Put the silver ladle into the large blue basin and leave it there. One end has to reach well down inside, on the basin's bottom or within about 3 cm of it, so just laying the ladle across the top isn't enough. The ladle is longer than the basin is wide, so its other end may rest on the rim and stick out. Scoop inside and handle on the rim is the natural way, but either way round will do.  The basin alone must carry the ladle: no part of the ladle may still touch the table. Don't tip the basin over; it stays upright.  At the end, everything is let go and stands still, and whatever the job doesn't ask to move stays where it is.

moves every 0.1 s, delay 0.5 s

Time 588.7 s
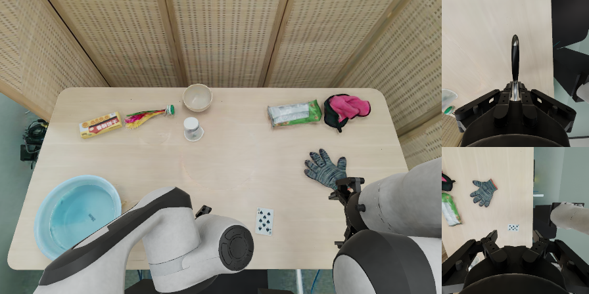C568 R562625257501600497495497400085e555537142 L479673257468594514465502406014e440529194

L499495494
L498495498
L498497501
L498499501
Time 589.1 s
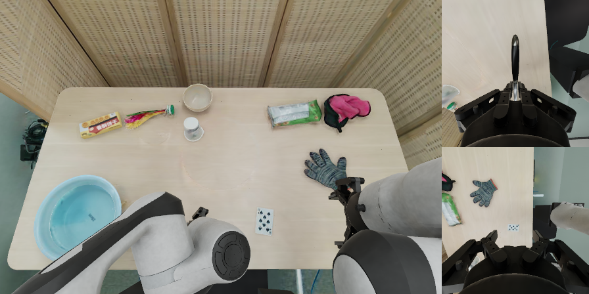C568 R562625257501600497495497400085e555537142 L477672253468594512465500406014e436529189

hold
L500502501
L501502501
L502502501
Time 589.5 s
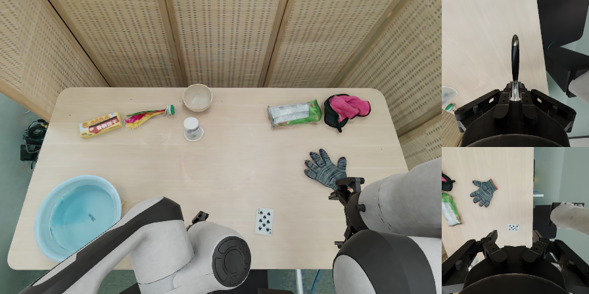C568 R562625257501600497495497400085e555537142 L477670252468594512464500407014e435529187

L502502501
L501502501
L501502501
L501502501
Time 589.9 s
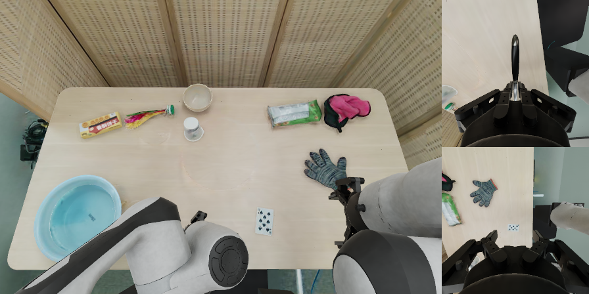C568 R562625257501600497495497400085e555537142 L476670252468594512465500406014e434529186

L501502501
L498501505500498500490e504500504
L488500514500492500490e505500506
L473498528500484500490e506500509
L453496543500474501490e507500513
L433495553500465501490e507501518
L416494557500459501490e506501522
L403494553500455501490e504502525
L394494545500453501490e500502526
L391495533499454501490e497502526
